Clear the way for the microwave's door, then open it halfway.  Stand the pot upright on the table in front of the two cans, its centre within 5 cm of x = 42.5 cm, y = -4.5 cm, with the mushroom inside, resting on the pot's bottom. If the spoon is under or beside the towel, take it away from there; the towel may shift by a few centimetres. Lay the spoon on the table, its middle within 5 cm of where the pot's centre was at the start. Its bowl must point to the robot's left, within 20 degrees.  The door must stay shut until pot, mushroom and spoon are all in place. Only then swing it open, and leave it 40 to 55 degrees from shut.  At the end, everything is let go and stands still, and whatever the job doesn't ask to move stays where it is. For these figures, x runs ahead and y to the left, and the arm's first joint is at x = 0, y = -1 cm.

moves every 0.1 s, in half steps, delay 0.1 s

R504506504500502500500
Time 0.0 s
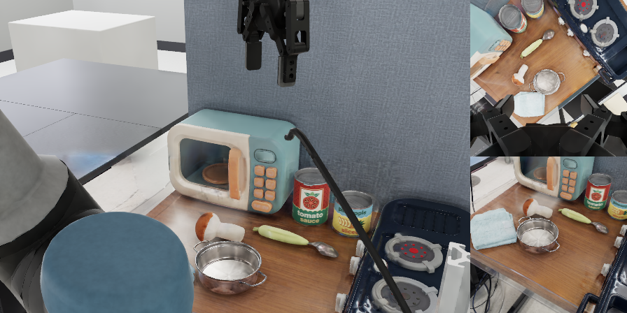C524 R510544409499600499542500409085

R512524514500510500500
R525552527502522498500
R533582540504534498500
R539604547504542498500
R537622549504548500500
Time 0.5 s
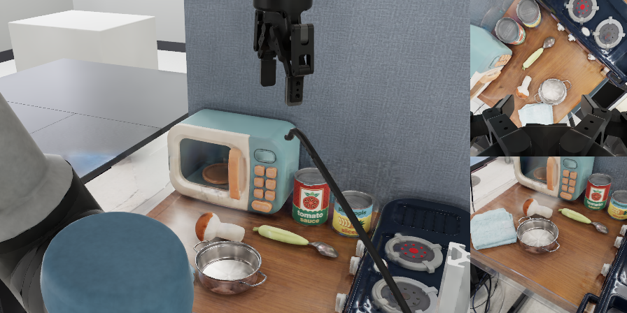C524 R515553415501600502528501404085

R533634544506552501500
R524642539506556501500
R515642530506558501500
R503636523506556501500
R497626512508552503500
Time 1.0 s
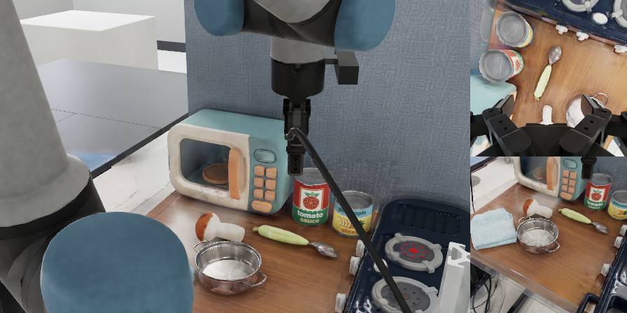C524 R522583424503600506485506401085

R489610505506546503500
R486590498506540503500
R484568496504530502500
R489542495502518502500
R493520495500508502500
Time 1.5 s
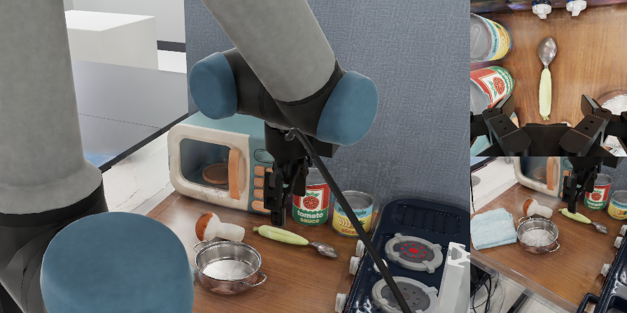C524 R521603426505599510455511411085

R495508495
R495506495
R496504498
R496504498
R498502498
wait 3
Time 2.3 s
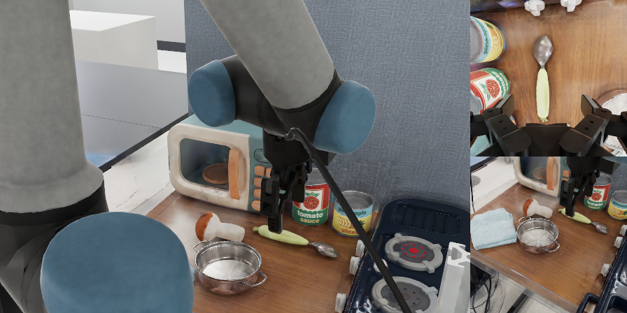C524 R520605425504599510453511412085

R500502502500500500488
R501506506500500500488
R501510508500500500471
R505510511500500500481
R505514511500500500472
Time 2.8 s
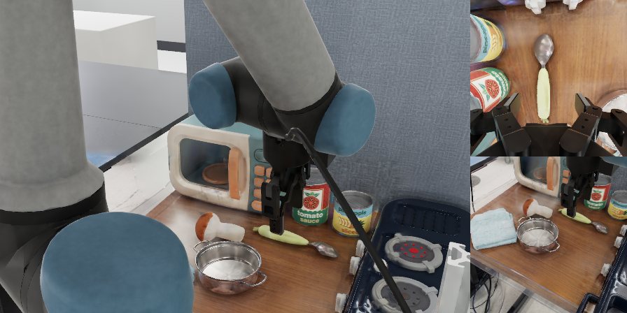C524 R520606426504599510453510412063

R505518513500500500487
R503524510500500500490
R503526508
R504528504
R504528504
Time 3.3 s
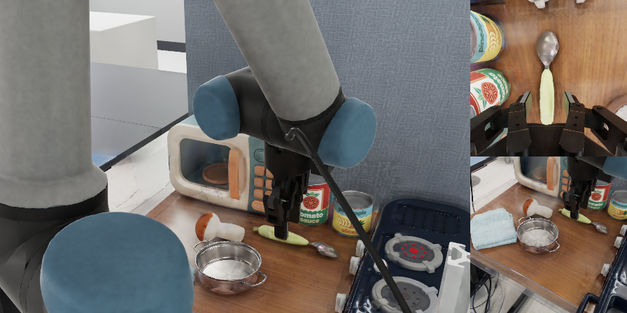C524 R521611428504599509453510412042

R502518502
R502510502
R500506500
R500506500500500500490
R500502500500500500490
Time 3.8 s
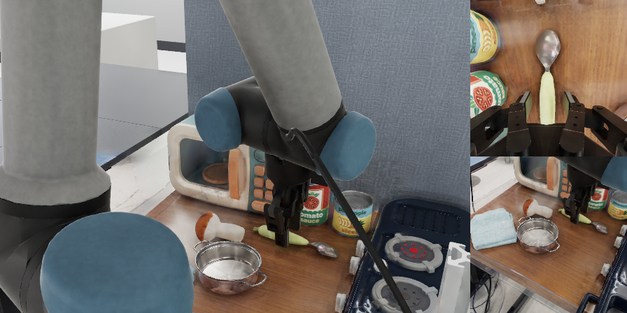C524 R521615428504599509453510412041

R500500500500500500482
R500498500500500500490
R502498500500500498479
R502498500500500498488
R502498500500500500479
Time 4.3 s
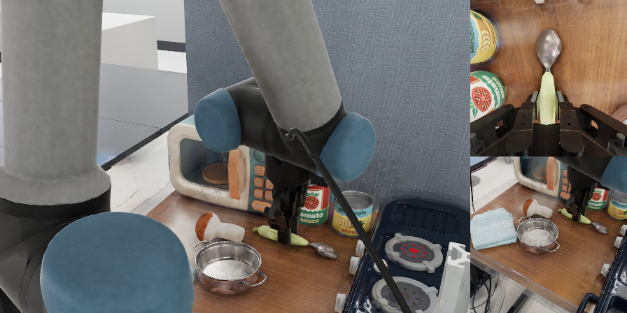C524 R521615428504599509453510412020

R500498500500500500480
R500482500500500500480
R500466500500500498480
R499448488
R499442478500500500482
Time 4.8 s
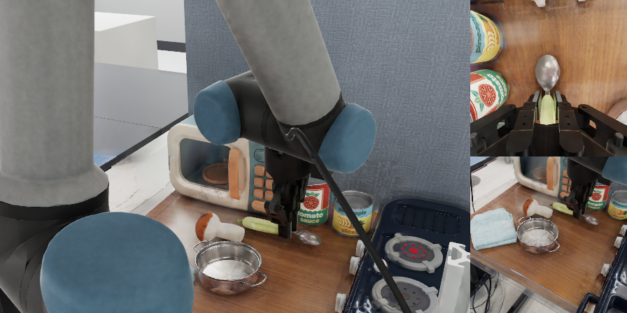C524 R521611428504599509453510412013

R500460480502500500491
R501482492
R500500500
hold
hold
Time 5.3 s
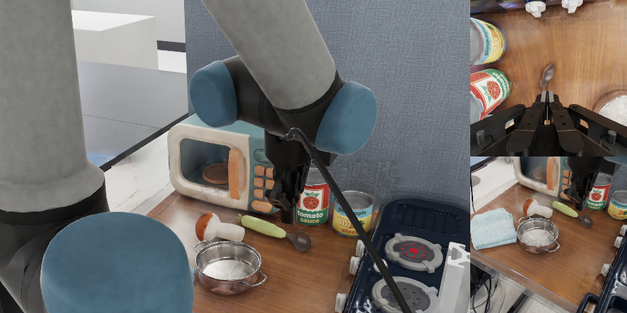C524 R521605425504599510453511412001

hold
R496502504498502500514
R491504509498504502505
R488504513498506502515
R488504513498508502500
R489504511498508500510
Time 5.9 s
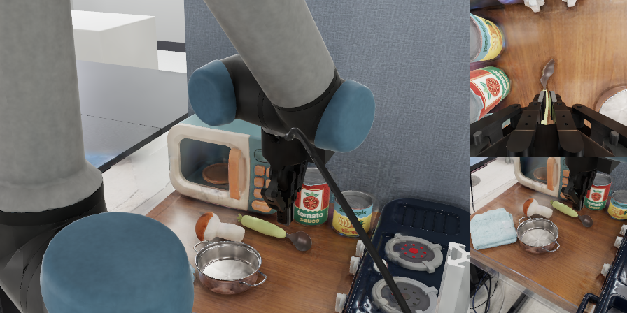C524 R519606427504600509450510414012

R491504509496506500500
R491504509498504502511
R493504509498504502511
R493504509498504502509
R493504507
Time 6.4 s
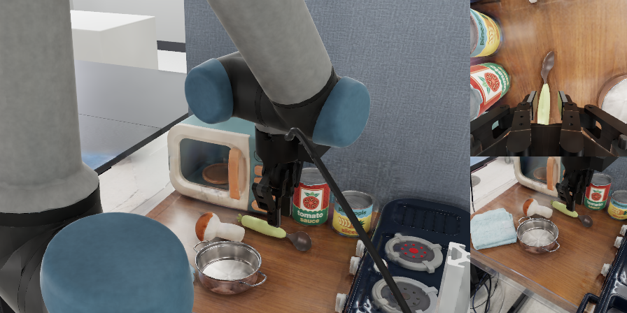C524 R517606429504600507446508416028

R493504507498502500500
R495504505498504500500
R496502504
R498502504498502500511
R496502504500502500511
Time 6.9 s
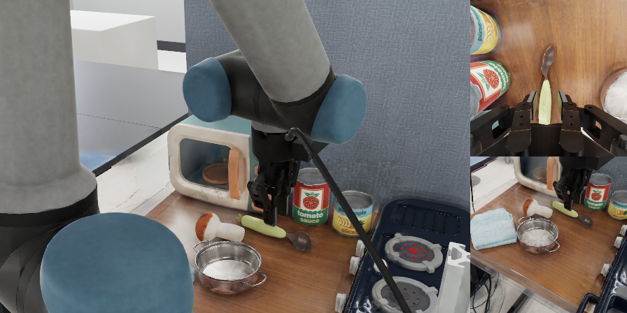C524 R516607430504600506444507417029

R497504506498502500509
R496502504
R496502504
R496502504500502502500
R496502504
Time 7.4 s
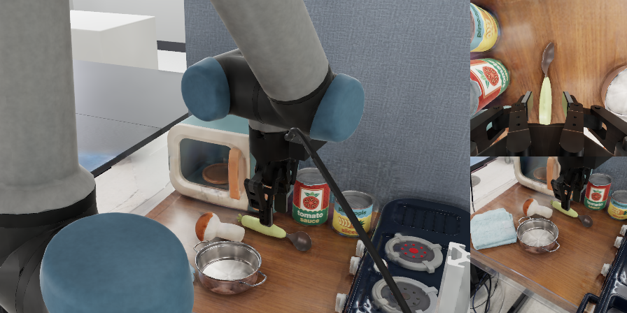C524 R515607431504600505444506418039

R498502504
R498502504498502500500
R495504505
R495504505
R498502504500502500500
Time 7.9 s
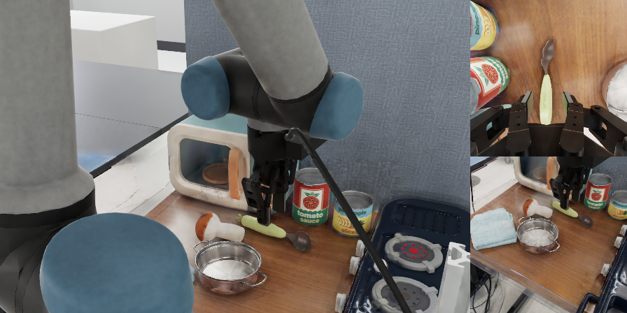C524 R514607432503600504442506419039

hold
hold
hold
hold
R500508500
R500516500
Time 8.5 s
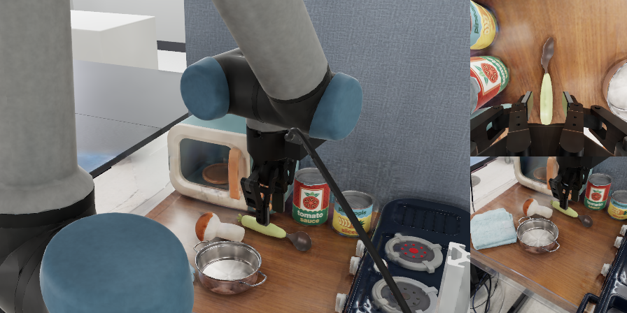C524 R514608432503600505442506419039

R500526500
R500530500
R498522500
R498524500
R498528500
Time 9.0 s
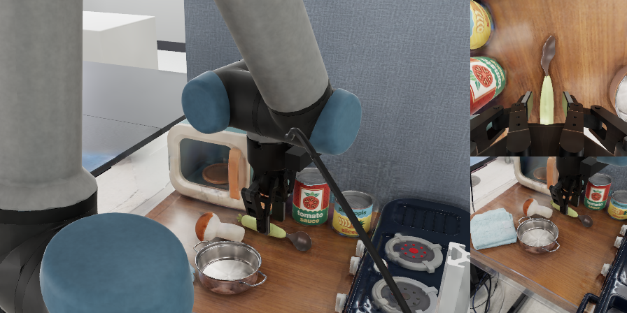C524 R514612433504600505442506419039

R500524498
R498514498
R498510498
R498508498498502502492
R498504496498502502492
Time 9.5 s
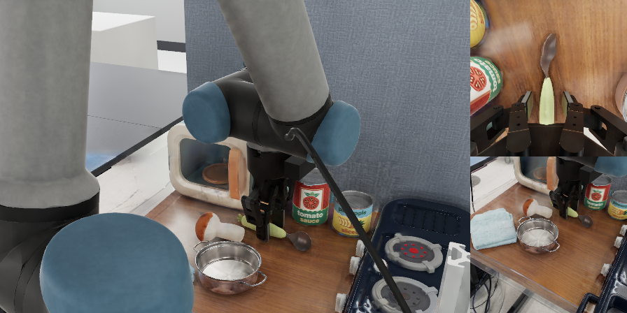C524 R514616433503600505441506419038

R498500498500500500485
R500500498500500500491
R500500498500500500481
R500498498500500500488
R500498500500500500479
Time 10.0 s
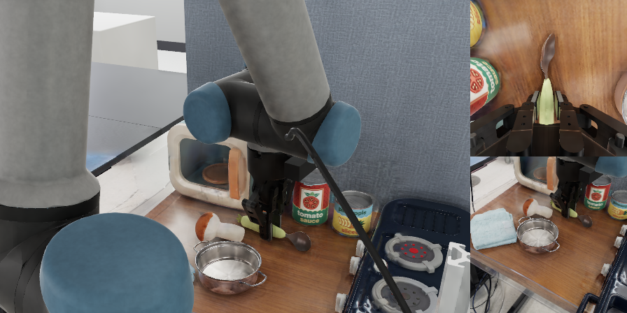C524 R514616432503600504441505419017

R500498500500500500487
R505476493500500500487
R510452485500500500487
R517428462
R519422442
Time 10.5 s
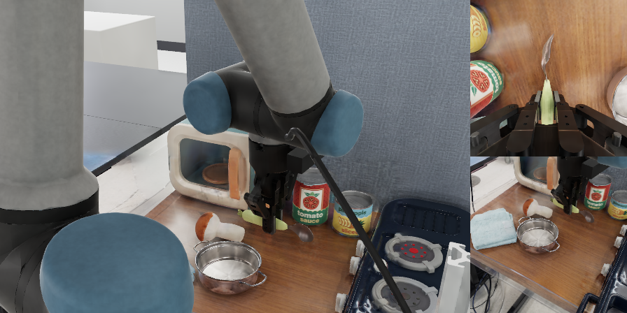C524 R515611430503600504441505419013

R514446453
R506476481
hold
hold
R501500494500490500490
R502500486500482500490
